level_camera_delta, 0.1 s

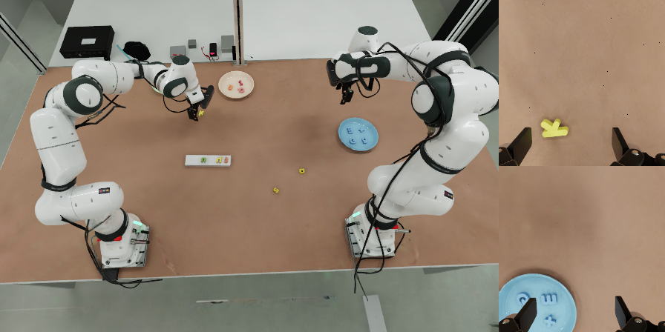R 427 1015 877, 0 100 -1, -7 1 100, 89. L -261 1159 888, 6 100 -1, -29 0 -96, 89. Camera 1197, 0 89 45, 100 0 0

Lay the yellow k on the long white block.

R500500500 L500511519501492505500
